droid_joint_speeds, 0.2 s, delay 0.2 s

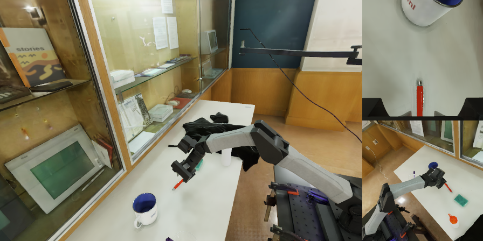R joints -10 154 126 -33 -21 -82, 613 -85 59, 51 28 -81, 85 -28 44, 36. Camera 344 500 707, 35 -82 -46, -93 -36 -7

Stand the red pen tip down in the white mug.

[0.01, 0.26, 0.33, -0.06, 0.01, 0.01, 0.52]
